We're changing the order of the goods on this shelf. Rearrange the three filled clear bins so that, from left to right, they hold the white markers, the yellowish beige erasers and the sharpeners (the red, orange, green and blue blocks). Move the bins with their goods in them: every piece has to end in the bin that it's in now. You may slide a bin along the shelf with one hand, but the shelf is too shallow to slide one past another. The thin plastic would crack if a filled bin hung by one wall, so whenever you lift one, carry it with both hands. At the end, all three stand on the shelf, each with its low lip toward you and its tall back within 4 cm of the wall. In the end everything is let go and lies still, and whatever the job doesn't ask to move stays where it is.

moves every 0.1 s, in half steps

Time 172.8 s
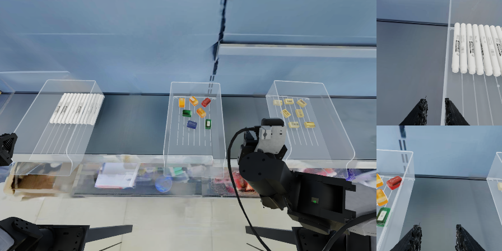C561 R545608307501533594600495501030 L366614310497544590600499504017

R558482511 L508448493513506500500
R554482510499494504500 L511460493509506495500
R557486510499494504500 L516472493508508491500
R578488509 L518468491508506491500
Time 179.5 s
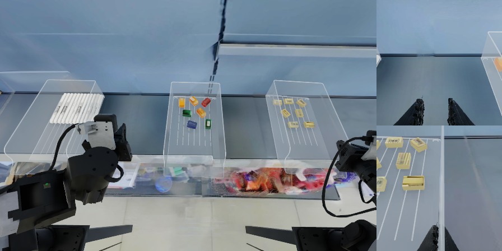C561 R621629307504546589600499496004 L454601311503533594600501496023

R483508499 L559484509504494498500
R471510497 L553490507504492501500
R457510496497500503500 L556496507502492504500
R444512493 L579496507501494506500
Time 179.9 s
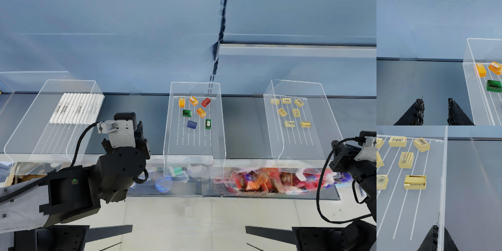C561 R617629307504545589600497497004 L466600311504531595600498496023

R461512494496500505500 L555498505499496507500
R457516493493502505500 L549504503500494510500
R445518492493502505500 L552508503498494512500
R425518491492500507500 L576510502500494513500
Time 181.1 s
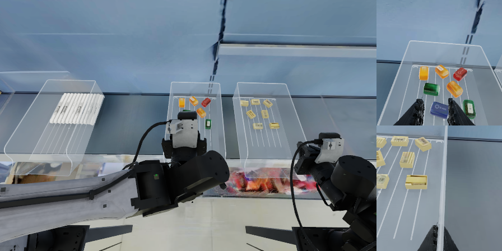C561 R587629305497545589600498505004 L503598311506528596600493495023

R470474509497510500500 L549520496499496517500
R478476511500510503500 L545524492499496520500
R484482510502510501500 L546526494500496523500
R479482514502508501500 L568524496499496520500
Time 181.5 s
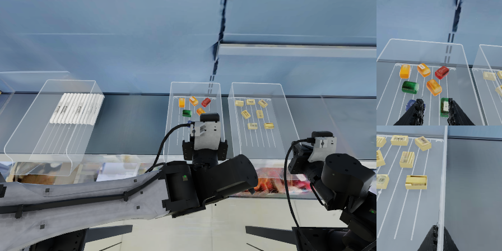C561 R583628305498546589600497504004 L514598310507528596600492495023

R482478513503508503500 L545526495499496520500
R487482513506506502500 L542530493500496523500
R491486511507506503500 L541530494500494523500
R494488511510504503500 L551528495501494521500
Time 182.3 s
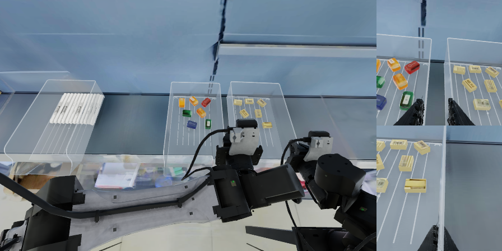C561 R582628306499543590600497502004 L532599308508527596600492495023

R496496505510504500500 L513532497501496521500
R497496503507502501500 L507534495501496524500
R497496503506502499500 L498532499501496524500
R499496502 L496534499501496524500
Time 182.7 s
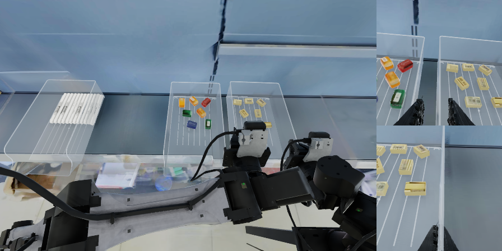C561 R581628307500540592600498501004 L536600307508527596600492494023

L494536501500496523500
L499538502501496521500
L500540500501496521500
L496540499501496521500
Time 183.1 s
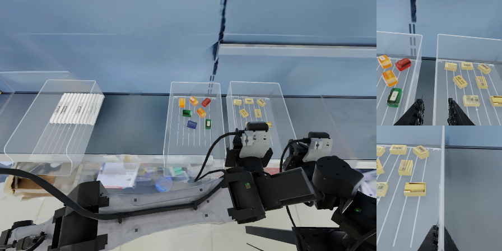C561 R581628307500539592600497501004 L538601307507527596600492495023

L491536498501496521500
L487530500501496521500
L486526502501496521500
L486526502502496520500
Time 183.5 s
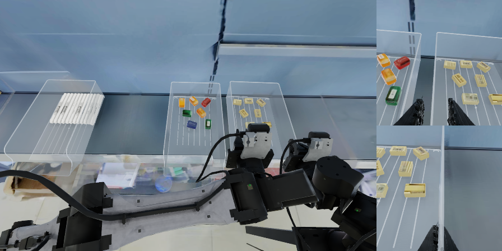C561 R581628307500539592600498500004 L539602307507528596600493495023

L486528502502496520500
L486530502501496518500
L489520501500498516500
L492508501500500510500
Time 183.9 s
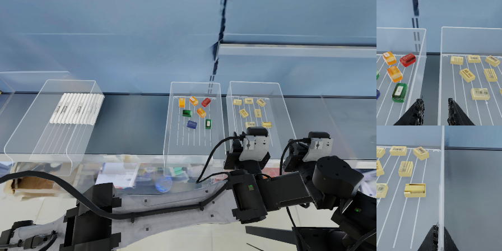C561 R581628307500539592600498500004 L538606307504527596600500496023

L494496501
L497494500
L497494500
L497496500
L497496500
L497494500
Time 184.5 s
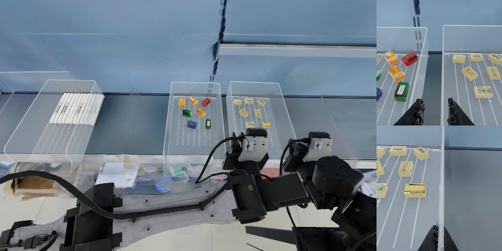C561 R581628307500539592600498500004 L537607307503528596600502496023

L500490500
L502486501
L502486501
L502486501
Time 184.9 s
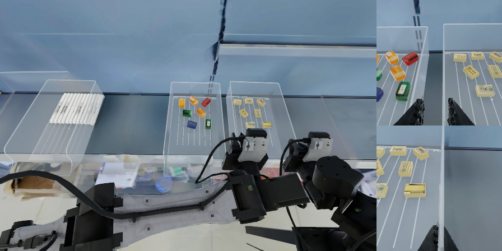C561 R581628307500539592600498500004 L537608307503528596600504496023

L502486501
L500486500
L500486500
L502488501
L502490501
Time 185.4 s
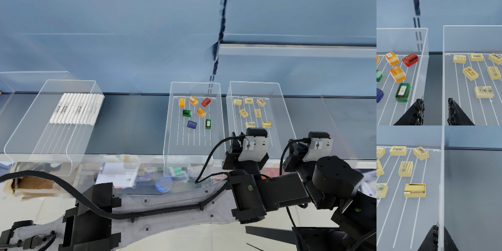C561 R581628307500539592600498500004 L537607307503528596600503496023

L502494501
hold
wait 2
R500502500503502500500 L506524505493502499495
R500500500504502501500 L508544509488504498495
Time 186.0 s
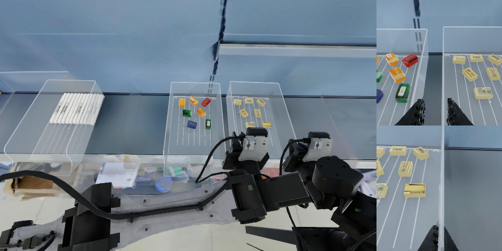C561 R581628307501538592600497500004 L537606307504528596600502496020

R500500500506502502500 L509548508487506500500
L510560503487506500500
R500500500506502502500 L505568507486504502500
L504570508487502503500
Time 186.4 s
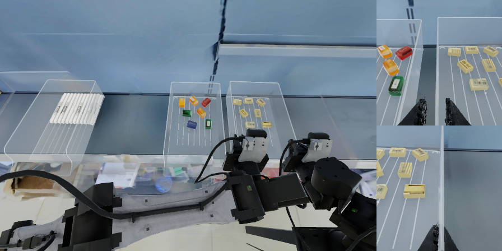C561 R581628307501537593600497500004 L538609306506531595600501493019

L501568508487500503500
L500572510487500503500
R501498498503502500500 L498574509489498504500
L498574509491498505500
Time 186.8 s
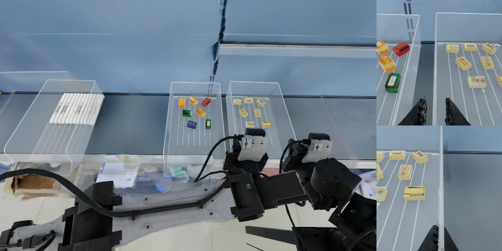C561 R581627307502535594600498499004 L539611307508534594600498492019

L498578509492498507500
R503502500503502500500 L498582509492500509500
L498588509492500509500
L498588509492498509500
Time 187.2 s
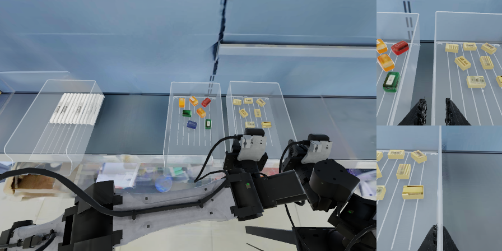C561 R581628307502534594600497498004 L539611307508534594600497492019

R500496503 L497586507492498509500
R500496500 L497582507492498509500
R500498500 L497576507492500509500
L497574507492500509500
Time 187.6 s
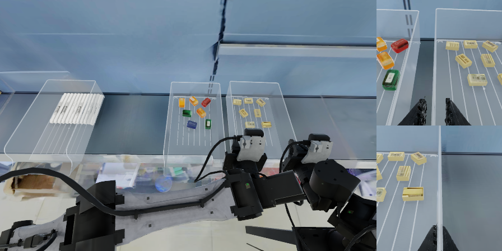C561 R581628307503534594600498498004 L539613307508535593600498492019

L497574507494500511500
L495570506495498509500
L497558503497500507500
L498534499
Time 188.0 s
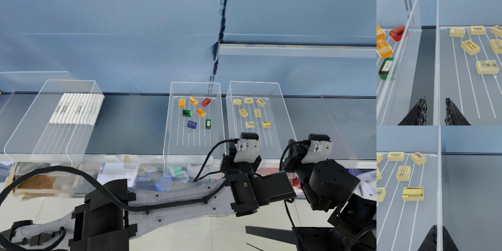C561 R581628307503534594600498498004 L538622308506537593600502493019

L501506498
L503490500
L503488500
L500490500
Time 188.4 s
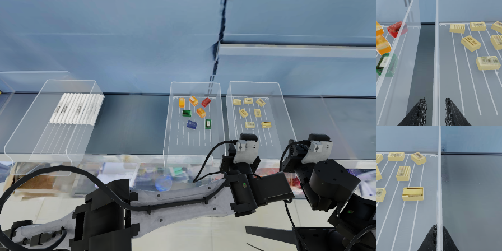C561 R581628307503534594600498498004 L538623308506538592600501493019

L500490500
L500492500
L498490499
L500490500
L500490500
L500490500
L500490500
L500490500
L500490500
L500490500
L500490500
L500490500
L500490500
R500502500500500500496 L500492500500500500482
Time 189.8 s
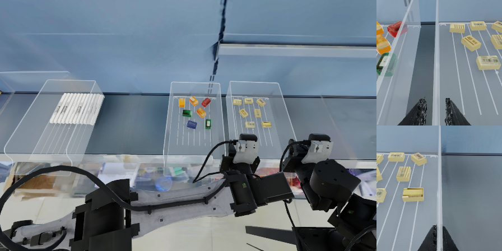C561 R581627307503533594600498498003 L538623308506538592600501493012

L500492500500500500482
R501488496503500500500 L499478494503498500495
R500476490507500498500 L498464490506498502500
R501444480510498498500 L498430478509498502500
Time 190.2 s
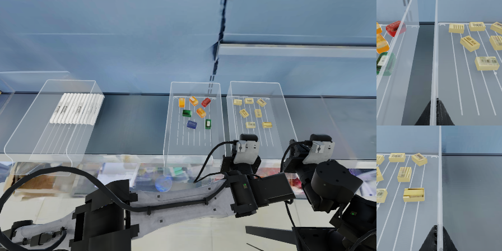C561 R582626306503533594600498498002 L539622307507538592600499493002

R500414472513498497499 L494400469513496503500
R495380462517496498499 L487364459519494502499
R487356462521496496499 L481342454523492503499
R480354471521496496499 L476342460524494502499
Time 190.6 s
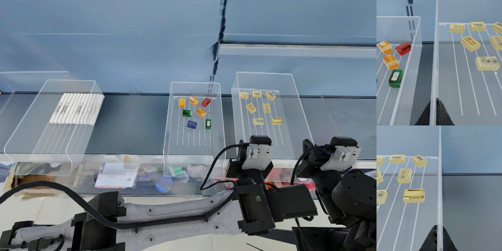C561 R582613301502525597600499498002 L540609302506532595600501493002

R475362480522496495499 L469352472526494503499
R482408491514496496499 L476408486518494499499
R488446496509498495499 L485444493513496500499
R496472499504498495499 L493468497508498499499
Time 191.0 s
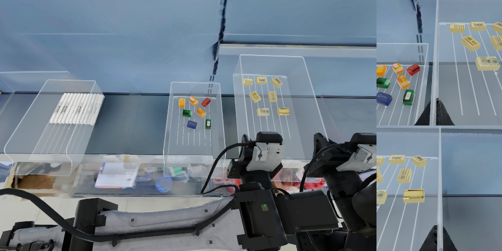C561 R579598299501517599600500499002 L537594298504524597600502495002

R494476501 L494474498507498501499
R494476501 L494474498507498501499
R494476501 L494472498507498501499
R494478501 L494474498507498501499
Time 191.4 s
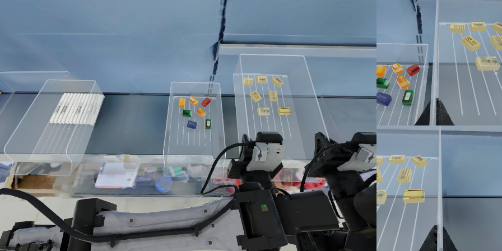C561 R579596299501516599600499499002 L537593298504523597600501495002

R496484502 L494478498506498502499
R497492500 L496486499
L496492499
L497494500
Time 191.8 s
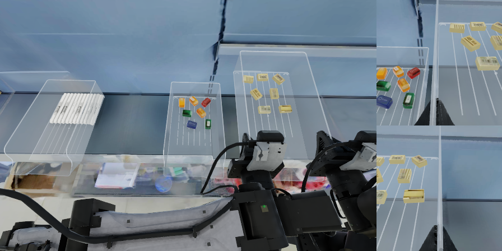C561 R579595299501515599600498500002 L537591298504522597600500495002

L497494500
L497494500
L497494500
L497494500
L498496499
hold
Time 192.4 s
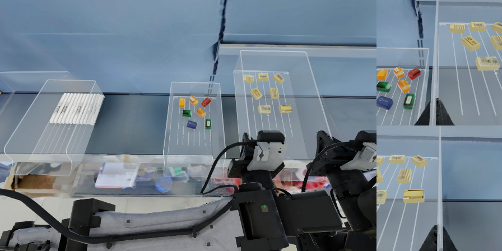C561 R579594299501515599600499500002 L537591298504522597600501495002

hold
R499504502
R500504500
R500504500
R500504500
R500506500
R500506500
R500506500
R479504501 L479500501
R459502500 L460498501
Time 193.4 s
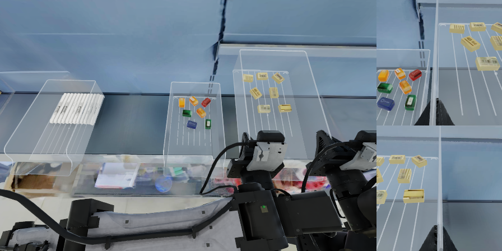C561 R577594299500515599600499500002 L535590298504521598600501496002

R435500501 L432498502
R422496501 L421496503
R432500502 L431502506
R435504501 L433504507
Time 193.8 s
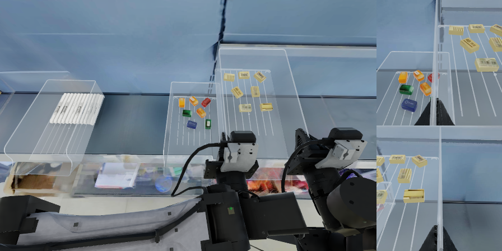C561 R564593299497515599600499503002 L522589298502520598600502498002

R433506500501506498499 L431508506
R432508499500506497499 L429510505
R430506500501506498499 L427508505
R430506500501506496499 L428508506496504499499
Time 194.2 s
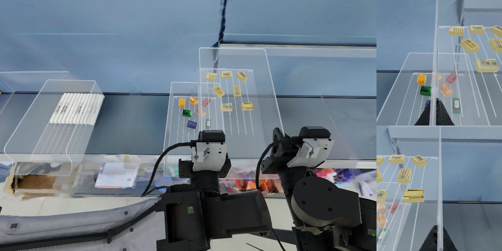C561 R550593300497515599600500503002 L508588298501519598600503498002

R434510499501506493499 L432510504495504496499
R433510500501506493499 L431510506495506496499
R432510499499506492499 L429512505495506496499
R436512500499508492499 L434514506494506495499
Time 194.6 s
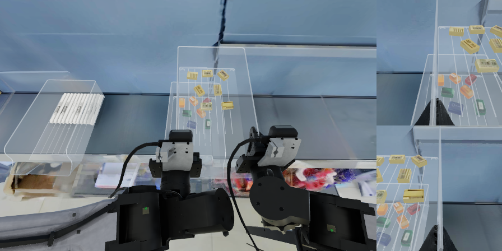C561 R535592300496515599600501503002 L493587298500518598600504499002

R433510500501508493499 L434514506494506495499
R436514500499508492499 L434518506494506495499
R439516499499508492499 L437522505492508494499
R438514501500508490499 L438522507492508494499
